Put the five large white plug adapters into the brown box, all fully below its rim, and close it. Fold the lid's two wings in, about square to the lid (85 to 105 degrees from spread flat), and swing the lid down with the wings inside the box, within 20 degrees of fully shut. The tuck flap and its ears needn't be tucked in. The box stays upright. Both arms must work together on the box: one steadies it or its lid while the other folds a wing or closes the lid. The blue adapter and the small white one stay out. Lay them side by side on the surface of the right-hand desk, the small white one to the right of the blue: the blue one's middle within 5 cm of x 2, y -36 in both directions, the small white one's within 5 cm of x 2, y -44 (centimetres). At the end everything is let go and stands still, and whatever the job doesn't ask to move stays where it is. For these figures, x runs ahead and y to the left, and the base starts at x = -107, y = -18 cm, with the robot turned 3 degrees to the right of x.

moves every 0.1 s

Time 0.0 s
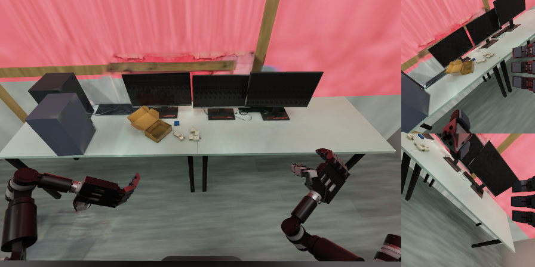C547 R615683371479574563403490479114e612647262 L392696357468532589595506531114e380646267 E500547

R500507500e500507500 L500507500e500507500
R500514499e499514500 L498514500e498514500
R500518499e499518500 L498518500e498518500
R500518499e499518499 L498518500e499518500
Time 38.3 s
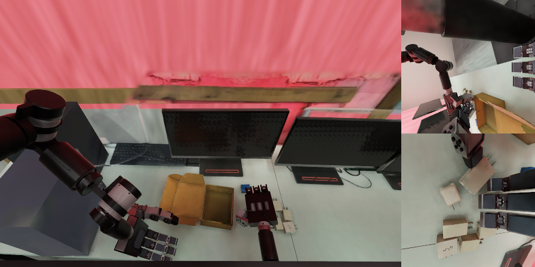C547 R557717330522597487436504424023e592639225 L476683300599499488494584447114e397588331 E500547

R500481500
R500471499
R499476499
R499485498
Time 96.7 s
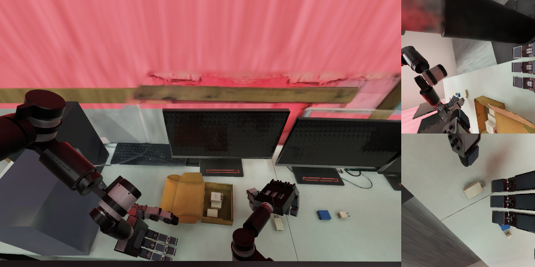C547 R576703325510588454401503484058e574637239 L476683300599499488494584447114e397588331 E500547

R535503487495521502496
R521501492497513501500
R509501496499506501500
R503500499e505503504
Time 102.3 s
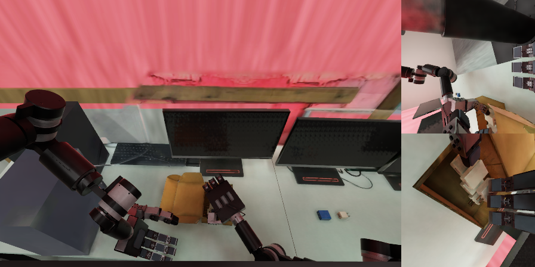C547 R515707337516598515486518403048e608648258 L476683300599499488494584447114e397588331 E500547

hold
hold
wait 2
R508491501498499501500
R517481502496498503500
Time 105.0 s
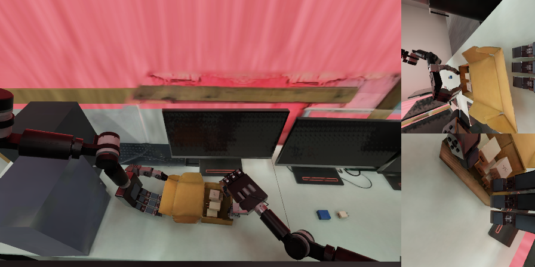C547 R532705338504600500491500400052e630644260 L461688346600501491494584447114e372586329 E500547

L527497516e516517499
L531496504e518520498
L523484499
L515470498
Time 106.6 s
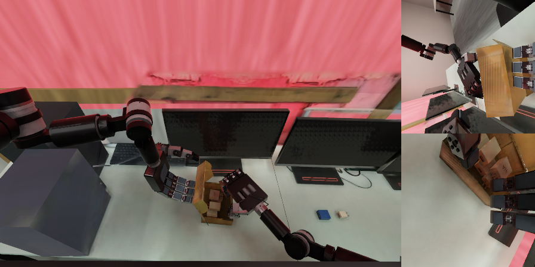C547 R532705338504600500491500400052e630644260 L493656346600500491495584447114e392588331 E500547

hold
hold
hold
hold
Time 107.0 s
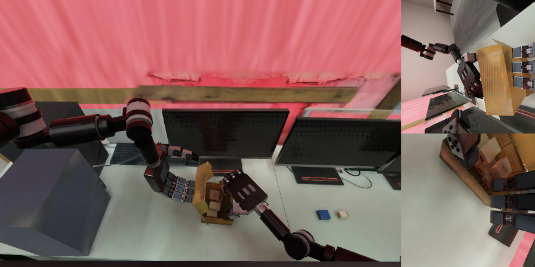C547 R532705338504600500491500400052e630644260 L493656346600500491495584447114e392588331 E500547

hold
hold
hold
hold
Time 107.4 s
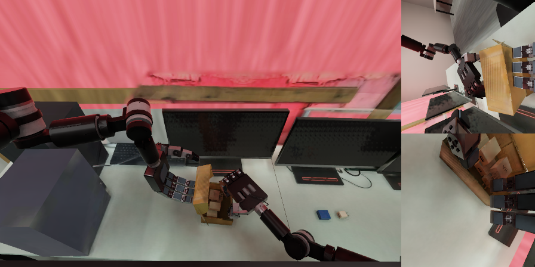C547 R532705338504600500491500400052e630644260 L493656346600500491495584447114e392588331 E500547

hold
hold
hold
hold
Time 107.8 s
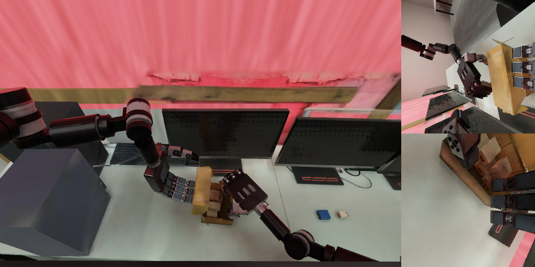C547 R532705338504600500491500400052e630644260 L493656346600500491495584447114e392588331 E500547

hold
hold
R497493496
R494486491
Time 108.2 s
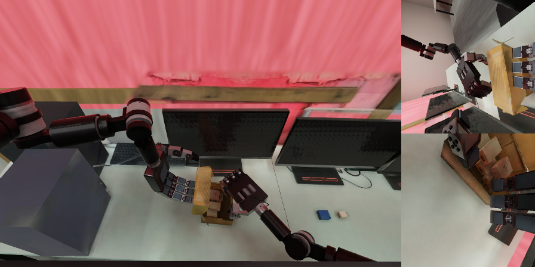C547 R532704337506600500491501400052e630644259 L493656346600500491495584447114e392588331 E500547

R487482482498503510505
R482480476496506520505 Le500517494
R481482472496507526505 Le500521493
R480484470495508530506 L499502500
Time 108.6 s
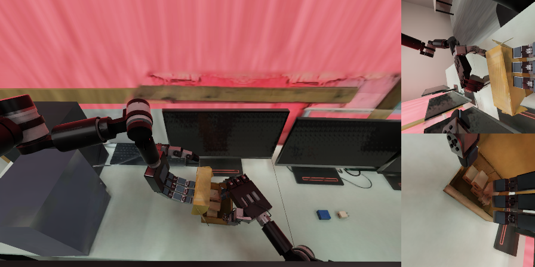C547 R525696327473596494484490402061e628645253 L493656346600500491495584446114e392592330 E500547

R480485470495509530507
R480484471495509530507
R476491478496507523500 Le501518493
R471499485497505516500e459503482 Le501520492
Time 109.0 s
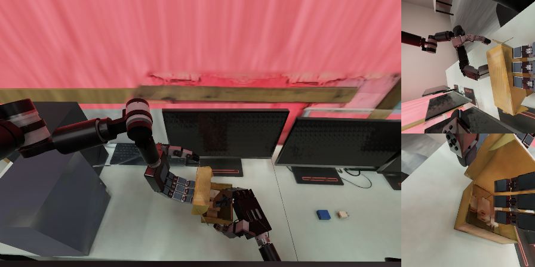C547 R515692316438578493480476405066e619646247 L493656346600500491495584447114e393595329 E500547

R476503498499502508500e466502490
R484505509
R497502518
R508498524 L501499501
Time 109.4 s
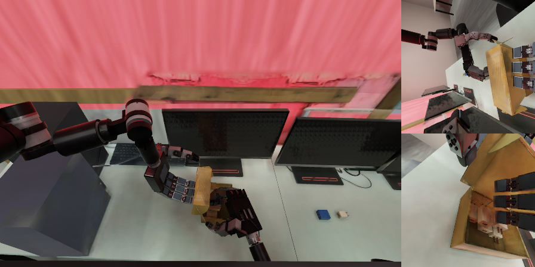C547 R510693320435575493480475405066e610647247 L493656346600500491495584447114e393597328 E500547

R510498524 Le504513494
R507500522 L502499500e504514494
R504500516e500500504
R503499512 L501500499
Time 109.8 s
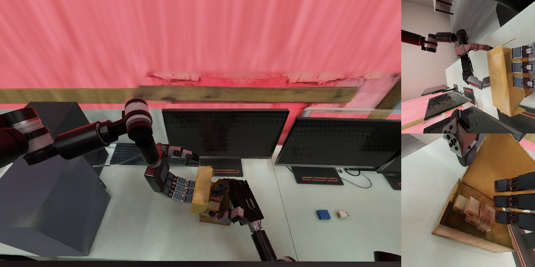C547 R513692328435575494480475405066e612647251 L493656347600500491495584446114e394599327 E500547

R511497502499500501505
R521495496499501502505 L502499501
R518489508496504512506 L501500501
R509484522492506523507 Le503510495
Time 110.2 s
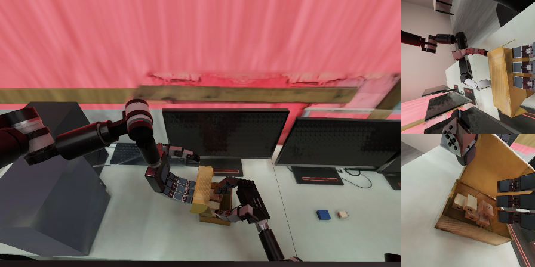C547 R519689330425566492481467408075e616647250 L494656346600500491495584447114e394600327 E500547

R504481531491508527509 Le503510495
R501480534490508529508
R500479534490508529508
R500480532491508527508
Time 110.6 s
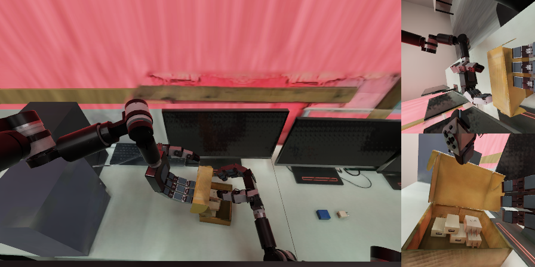C547 R520680344404527496489447416089e608647254 L494656347600500491495584446114e394601326 E500547

R499486523493506520500
R499492515496504512500
R499496507498502506500
R499498502 Le501505497
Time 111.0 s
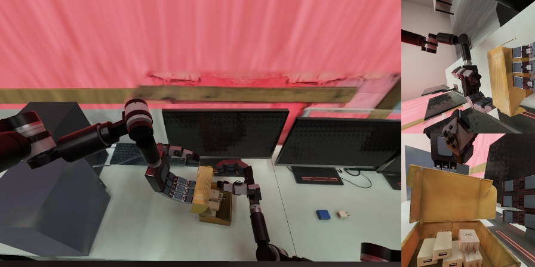C547 R520677350401512499494441419090e603647256 L494656347600500491495584447114e395602325 E500547

Le501505498
hold
hold
hold
R497500507500501502500
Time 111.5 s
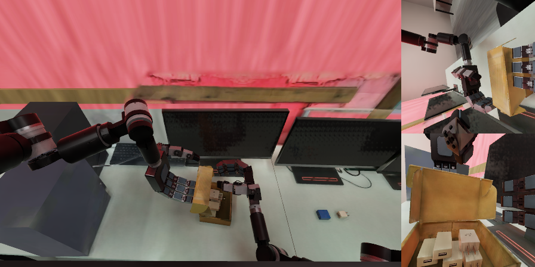C547 R520677350401511500494441420090e602647257 L494656347600500491495584446114e395603325 E500547

R493500515501502504500
R488500514501501503500
R484501510500501502500
R488500500 L501500500
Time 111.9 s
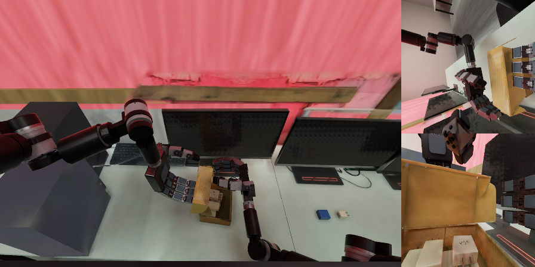C547 R515678355400506502495441420090e595646260 L494656347600500491495584447114e395603325 E500547

R492499491
R498500485 L501499500
R501500482
R500499482 L502500499
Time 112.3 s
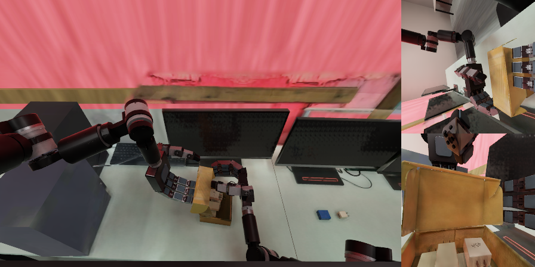C547 R514677349400506502495441420090e594646257 L494656346600500491495584447114e395603325 E500547

R499500483 L502500499
R502500492
R505500501 L501499500e503505497
R518497501 Le503505497
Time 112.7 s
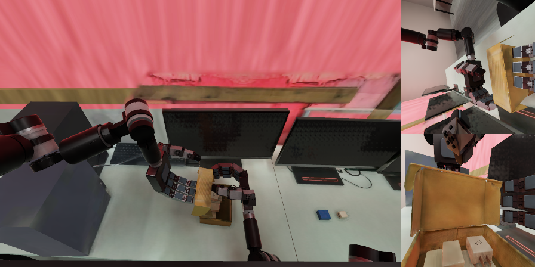C547 R515677346400506501496441419090e597647254 L495656347600500491495584447114e396604324 E500547

R530496498
R529498496
R522499495
R512499497
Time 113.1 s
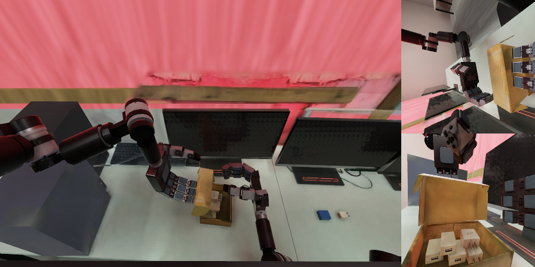C547 R526675345400506502495441420090e607647252 L495656347600500491495584446114e396604324 E500547

R503500499
hold
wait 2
R496501502
R492501503501499500500
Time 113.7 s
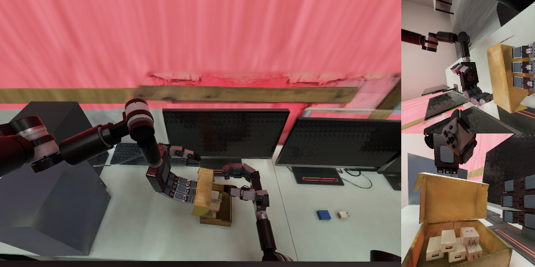C547 R525676345400506502495441420090e606647252 L495656347600500491495584446114e396604324 E500547

R483501507
R475502509500498499500
R475502507
R478502505
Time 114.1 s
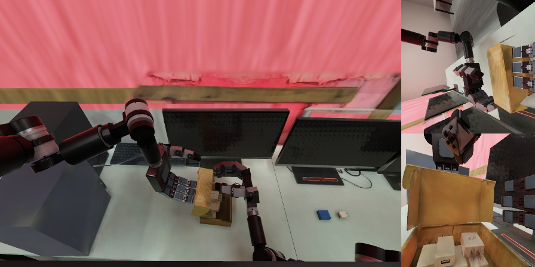C547 R516678348400507500496441419090e599647256 L495656346600500491495584446114e396604324 E500547

R485501497 L501500500
R491499490
R495500487 L501500500
R497501486
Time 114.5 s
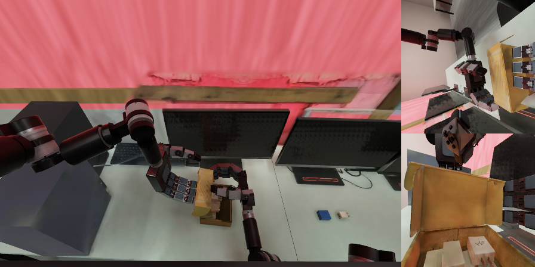C547 R513678345400507500496441419090e596647255 L495655346600500491495584447114e396604324 E500547

R501500494 L502500500
R505499502 L502500500
R518497502 L502499500
R530496499
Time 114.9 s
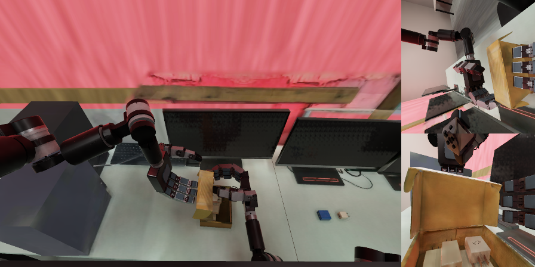C547 R517676344400506499497441419090e600647253 L496655346600500491495584447114e397604324 E500547

R529498496
R522498496
R511499497
R503500499
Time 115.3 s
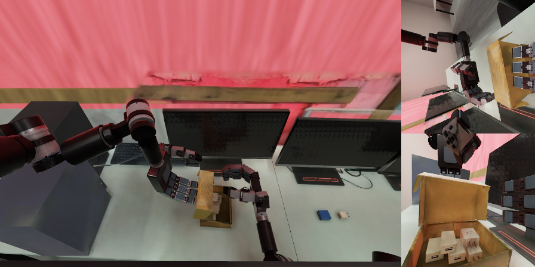C547 R525675343400507500496441419090e609647251 L496655346600500491495584447114e397604324 E500547

hold
hold
R497500506495500502500
R494499512490500505500
R489498517485499507500
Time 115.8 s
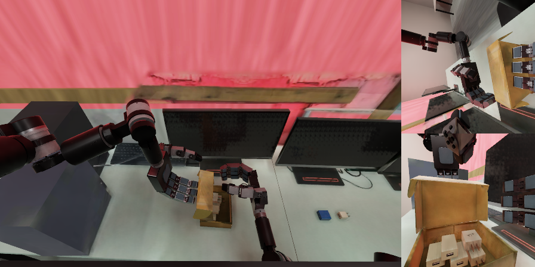C547 R523675346400503499499433426090e608647251 L496655346600500491495584447114e397604324 E500547

R485499520482499508500
R484499512489499506500
R484499503497500503500
R489500493
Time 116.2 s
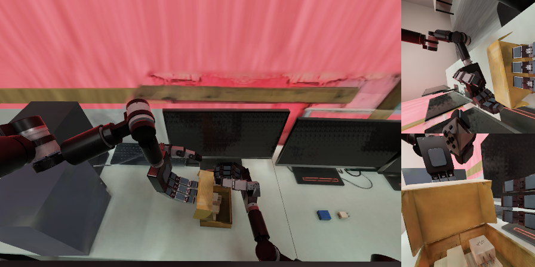C547 R517676350400496498504424435090e604647250 L496655346600500491495584447114e397604324 E500547

R494500486 L501500500
R500500492
R502500499
R516499502
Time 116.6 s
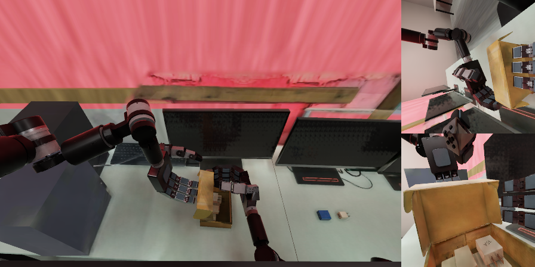C547 R516675347400496498504424435090e604647248 L496655346600500491495584447114e397604324 E500547

R529498503
R530499500
R525501496 L501500500
R514500497
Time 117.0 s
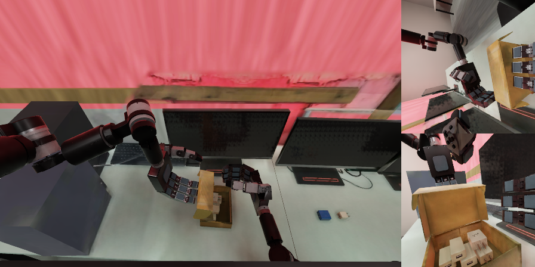C547 R527674347400496498504424435090e613647246 L496655346600500491495584446114e397604324 E500547

R504500499
hold
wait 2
R507500496502500498505
R513499493504500496505
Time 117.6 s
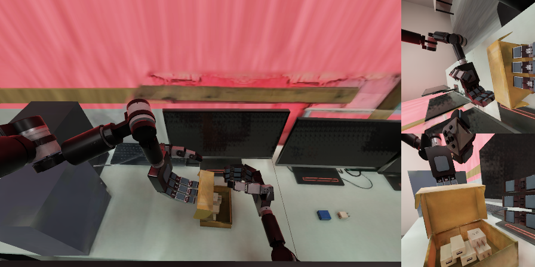C547 R529674346400498498503425434094e616646245 L496655346600500491495584447114e398604324 E500547

R529500485508501492507 L503500498
R541499477512502489507 L505500497
R548500472514502487508 L520502491
R550500471514502486508 L534504486500499500500
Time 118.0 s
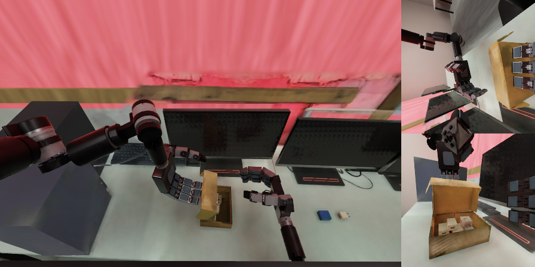C547 R547674336401514502490439422106e629643241 L502655344600500492495584447114e403605323 E500547

R548499473514502487508 L541510488
R545499474514502488506 L541517493
R532500481509502491500 L538525496
R520500488505501494500 L535530496
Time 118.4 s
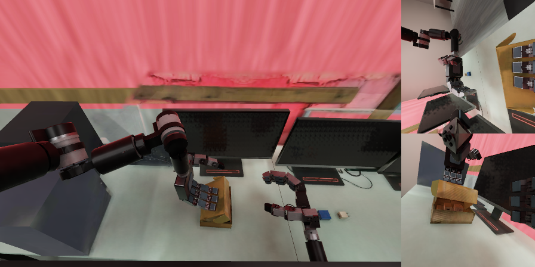C547 R563673327404527508480454413112e639639238 L518664342600500492496584447114e418606319 E500547

R509500494503500498500 L527531496
R502500498 L520530497
L512522498
L507514498
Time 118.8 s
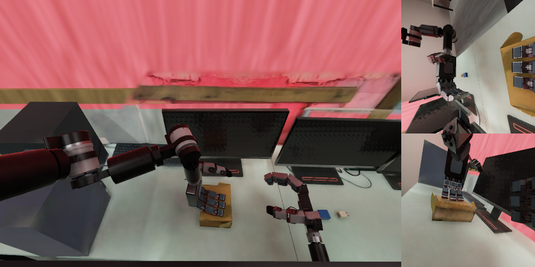C547 R564674326404528508480456413112e640638238 L525675341600500492496584446114e426608314 E500547

L504506499
hold
hold
hold
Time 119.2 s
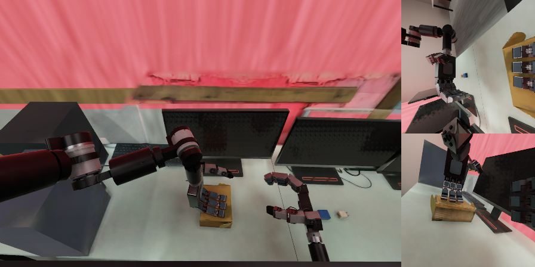C547 R564673326404528508480456413112e640638238 L526675341600500492496584447114e426608313 E500547

hold
L497492500
L494483501
L485475494
L476470487
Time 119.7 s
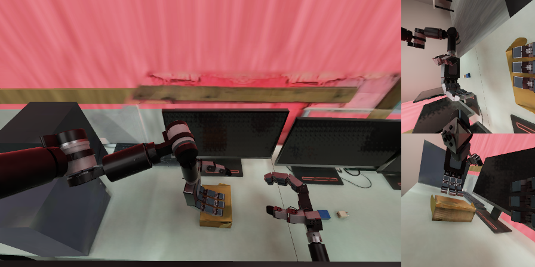C547 R564673326404528508480456413112e640638238 L522667338600499492496584446114e422608316 E500547

L470473481
L468476478
L476485484
L486491490
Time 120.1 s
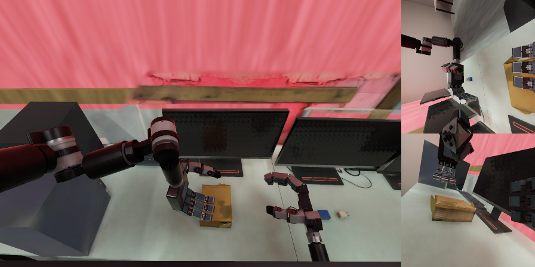C547 R564673326404528508480456413112e640638238 L512659331600500492496584446114e412609319 E500547

L494496496
L498499499
hold
hold
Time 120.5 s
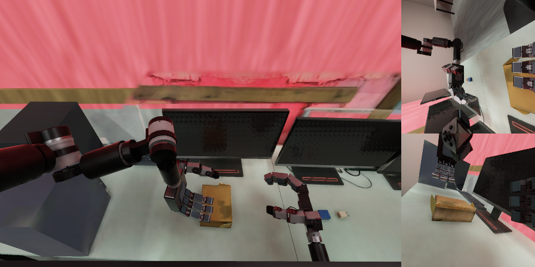C547 R564673326404528508480456413112e640638238 L511658330600500492496584446114e411609319 E500547

hold
hold
hold
hold
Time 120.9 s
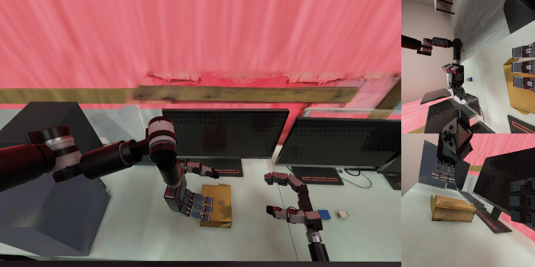C547 R564673326404528508480456413112e640638238 L511658330600500492496584446114e411609319 E500547

hold
hold
hold
hold
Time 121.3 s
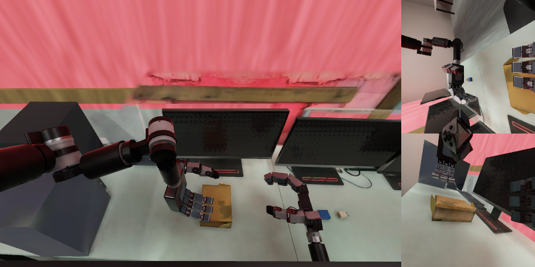C547 R564673326404528508480456413112e640638238 L511658330600500492496584446114e411609319 E500547

hold
hold
hold
hold
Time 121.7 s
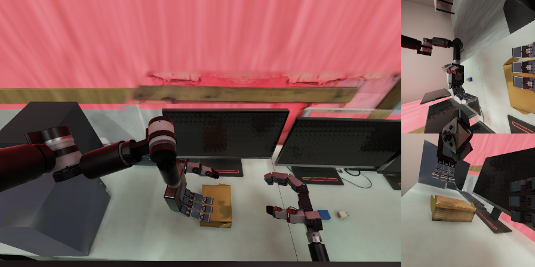C547 R564673326404528508480456413112e640638238 L511658330600500492496584446114e411609319 E500547

done
